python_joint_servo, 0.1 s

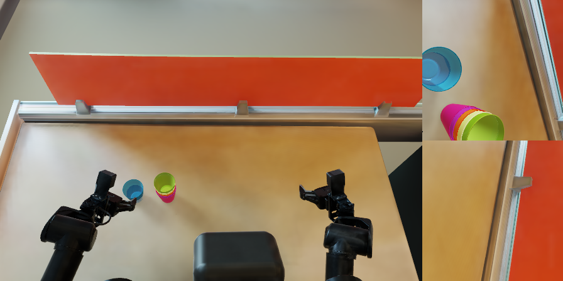R joints 10 -11 -16 -116 8 46 36, 468 -341 174, 80 21 -56, 27 -96 2, 107. L joints 14 44 5 -117 33 52 -16, 432 331 160, 63 -30 -71, -42 -91 1, 106. Camera -26 55 1337, 49 -3 -87, -1 -100 2
right.servo_j([0.174, -0.184, -0.278, -2.019, 0.132, 0.798, 0.636])
right.gripper.move(0.107)
left.servo_j([0.242, 0.766, 0.083, -2.039, 0.571, 0.912, -0.283])
left.gripper.move(0.106)

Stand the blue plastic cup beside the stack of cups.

finish()
